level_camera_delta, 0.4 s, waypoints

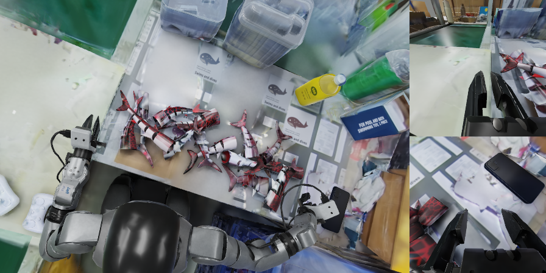R 578 827 -122, 63 72 28, 40 0 -92, 61. L -157 811 150, 17 25 95, 98 -1 -18, 13. Camera 875, 22 97 13, 97 -22 0

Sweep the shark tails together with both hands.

R500535510500495497499 L515536502497508501499
